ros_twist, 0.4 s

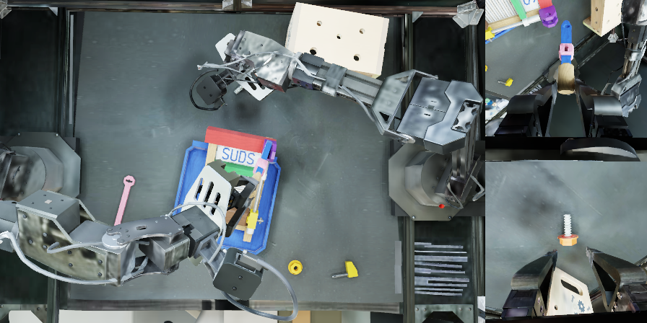R 239 -28 53, 6 -5 -100, 79 61 2, 40. L -23 -22 344, 27 -66 -70, 76 -31 57, 22. Camera -4 -1 859, 5 -2 -100, 1 -100 2

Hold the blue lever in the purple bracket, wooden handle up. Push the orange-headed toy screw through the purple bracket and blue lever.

right_twist: {linear: {x: 0.002, y: -0.002, z: -0.031}, angular: {x: 0.00, y: 0.00, z: 0.00}}
right_gripper: {position: 0.041}
left_twist: {linear: {x: 0.000, y: 0.000, z: 0.000}, angular: {x: 0.00, y: 0.00, z: 0.00}}
left_gripper: {position: 0.000}
